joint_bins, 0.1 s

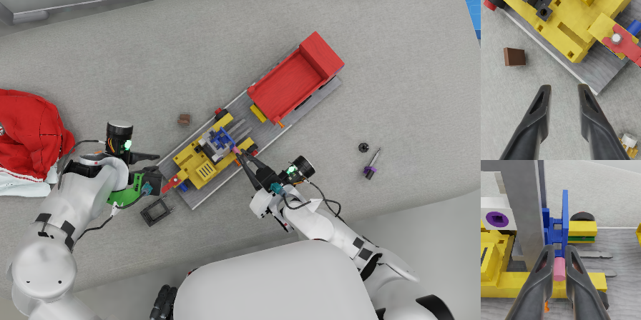R joints -13 -15 40 2 16 -13 5, 291 -25 91, 86 45 -26, 47 -88 1, 9. L joints -90 44 -117 20 -17 -32 -24, 309 135 113, 7 -59 -80, -87 36 -34, 18. Camera 204 9 1023, 9 -3 -100, -22 -97 1

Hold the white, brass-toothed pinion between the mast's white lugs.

128 128 128 128 128 128 128 51 133 122 125 135 145 123 138 107
